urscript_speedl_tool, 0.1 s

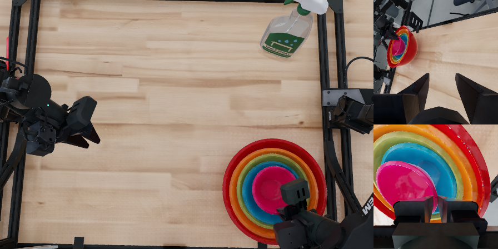R 235 819 -67, -37 91 20, 23 30 -92, 7. L -207 706 92, 62 65 -43, -77 62 -18, 36. Camera 929, 1 98 18, 100 -1 0

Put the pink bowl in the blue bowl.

speedl(in_tool([0.013, 0.017, 0.058, -0.02, -0.01, 0.01]), a=5) # right
rq_move(255) # right
speedl(in_tool([0.000, 0.000, 0.000, 0.00, 0.00, 0.00]), a=5) # left
rq_move(140) # left
